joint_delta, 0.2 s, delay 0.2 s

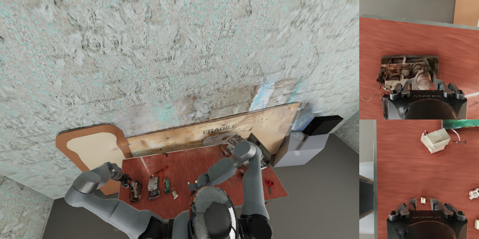R joints -145 -80 69 115 89 -26 8, 274 16 13, -1 26 -97, 100 4 0, 31. L joints 106 35 -10 -88 124 14 -40, 375 490 87, 6 -25 -97, 97 23 0, 46. Camera -94 80 1293, 69 0 -72, -3 -100 -3

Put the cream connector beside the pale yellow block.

R499500499499499501501469 L500500500500500500500501
